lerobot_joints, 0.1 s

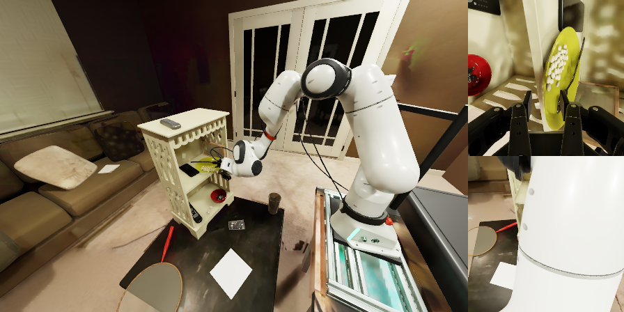R joints -13 33 11 -119 -151 142 69, 691 -61 426, 82 -30 -48, 45 -18 88, 40. Camera 255 553 967, 40 -76 -51, -90 -44 -4
{"j1.pos": -13.4, "j2.pos": 32.7, "j3.pos": 11.4, "j4.pos": -119.1, "j5.pos": -151.1, "j6.pos": 142.4, "j7.pos": 68.8, "grip.pos": 46}

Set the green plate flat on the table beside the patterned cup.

{"j1.pos": -13.5, "j2.pos": 35.4, "j3.pos": 11.0, "j4.pos": -115.5, "j5.pos": -151.1, "j6.pos": 144.3, "j7.pos": 67.2, "grip.pos": 45}
